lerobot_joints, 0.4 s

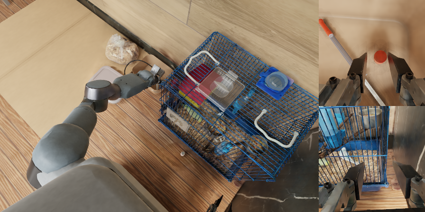R joints -139 70 34 139 15 5 12, 249 -252 359, 91 0 -42, 0 -100 0, 41. L joints 22 -58 37 -30 -74 19 -1, 632 416 26, 53 5 -85, 9 -100 0, 28. Camera 133 -1 1197, 27 24 -93, 66 -75 0
{"right_j1.pos": -139.1, "right_j2.pos": 69.7, "right_j3.pos": 33.8, "right_j4.pos": 138.6, "right_j5.pos": 14.7, "right_j6.pos": 5.3, "right_j7.pos": 12.2, "right_grip.pos": 40, "left_j1.pos": 22.0, "left_j2.pos": -57.9, "left_j3.pos": 37.3, "left_j4.pos": -30.5, "left_j5.pos": -74.4, "left_j6.pos": 19.0, "left_j7.pos": -1.2, "left_grip.pos": 28}

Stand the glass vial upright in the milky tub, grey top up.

{"right_j1.pos": -139.1, "right_j2.pos": 69.7, "right_j3.pos": 33.8, "right_j4.pos": 138.6, "right_j5.pos": 14.7, "right_j6.pos": 5.3, "right_j7.pos": 12.2, "right_grip.pos": 40, "left_j1.pos": 22.0, "left_j2.pos": -57.7, "left_j3.pos": 37.2, "left_j4.pos": -30.9, "left_j5.pos": -74.5, "left_j6.pos": 19.1, "left_j7.pos": -1.4, "left_grip.pos": 33}
